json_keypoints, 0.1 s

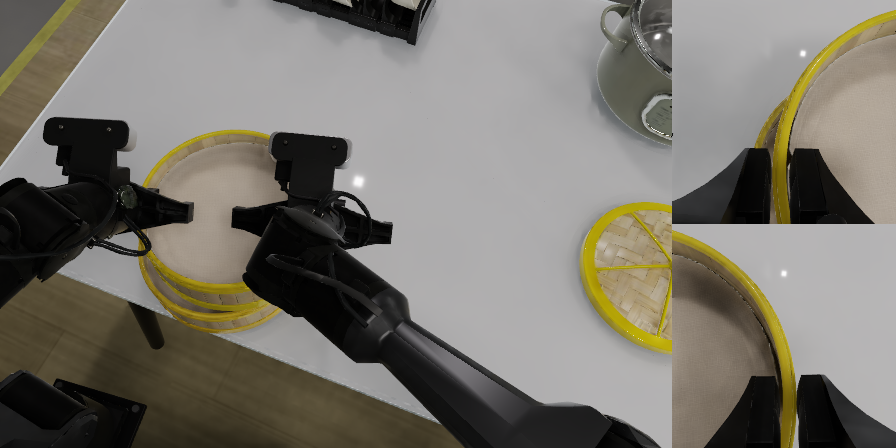R 293 93 156, 58 13 -81, 21 -98 -1, 8. L 247 293 160, 58 14 -80, 21 -98 -1, 8. Camera 17 -22 737, 42 14 -90, 32 -95 0
{"right": {"points": [223.9, 76.9, 252.7, 290.3, 106.2, 156.2, 296.2, 79.2, 156.0]}, "left": {"points": [177.9, 276.7, 256.6, 250.3, 279.5, 159.9, 244.2, 307.3, 160.4]}}

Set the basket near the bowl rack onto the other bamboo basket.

{"right": {"points": [217.3, 88.2, 260.0, 287.0, 112.9, 165.0, 291.3, 93.3, 165.2]}, "left": {"points": [173.9, 284.7, 258.2, 247.1, 290.6, 162.7, 242.8, 310.2, 162.8]}}
